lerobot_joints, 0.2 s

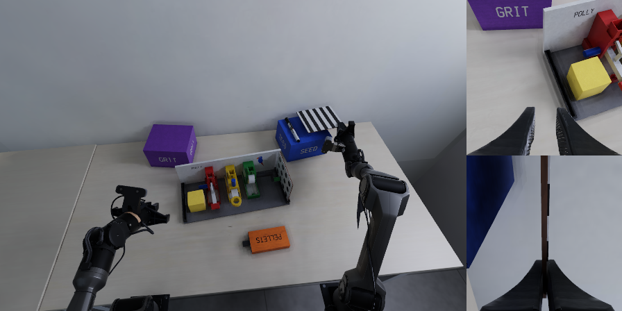R joints -18 134 -82 -17 -49 -78, 607 -447 158, 100 -9 0, 0 0 100, 4. L joints 2 55 -35 -20 33 28, 266 272 205, 69 -15 -71, -21 -98 0, 19. Camera -77 17 874, 62 -1 -79, -6 -100 -3
{"right_j1.pos": -18.4, "right_j2.pos": 133.7, "right_j3.pos": -81.6, "right_j4.pos": -17.3, "right_j5.pos": -48.8, "right_j6.pos": -78.4, "right_grip.pos": 4, "left_j1.pos": 2.2, "left_j2.pos": 55.0, "left_j3.pos": -34.9, "left_j4.pos": -20.1, "left_j5.pos": 33.2, "left_j6.pos": 28.0, "left_grip.pos": 19}

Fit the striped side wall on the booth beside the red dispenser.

{"right_j1.pos": -18.4, "right_j2.pos": 133.5, "right_j3.pos": -81.5, "right_j4.pos": -17.4, "right_j5.pos": -48.8, "right_j6.pos": -78.2, "right_grip.pos": 0, "left_j1.pos": 2.2, "left_j2.pos": 55.0, "left_j3.pos": -34.9, "left_j4.pos": -20.1, "left_j5.pos": 33.2, "left_j6.pos": 28.0, "left_grip.pos": 20}
